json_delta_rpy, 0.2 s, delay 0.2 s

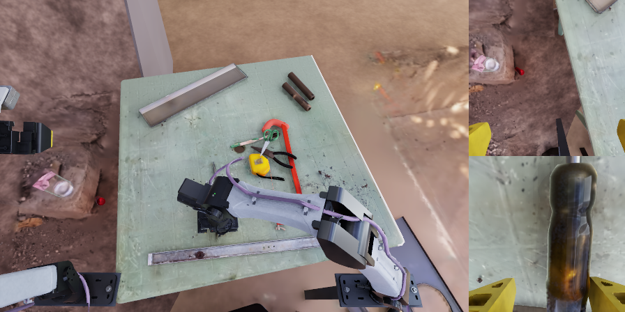R 163 35 28, -3 12 -99, 9 -99 -12, 52. L 278 441 313, 48 1 -88, -1 -100 -1, 94. Camera -26 -18 782, 49 0 -87, 0 -100 0

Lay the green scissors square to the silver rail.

{"right": {"position": {"x": 9.2, "y": -9.6, "z": 23.4}, "rotation": {"roll": 0.6, "pitch": -0.9, "yaw": 4.2}}}
